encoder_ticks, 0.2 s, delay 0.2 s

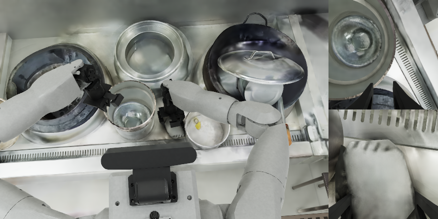R joints -59 -28 95 74 13 50 81, 487 -84 15, -43 -6 -90, -13 99 0, 73. L joints 79 59 -90 -110 10 21 83, 477 179 290, -21 -18 -96, -87 49 10, 24. Camera 12 -23 1336, 39 -2 -92, -8 -100 -1
1374,1724,3123,2893,2191,2615,2964,73,2948,2716,1025,797,2158,2287,2989,24

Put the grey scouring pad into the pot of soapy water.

1374,1724,3123,2893,2191,2615,2964,66,2954,2735,1030,794,2159,2273,2991,26
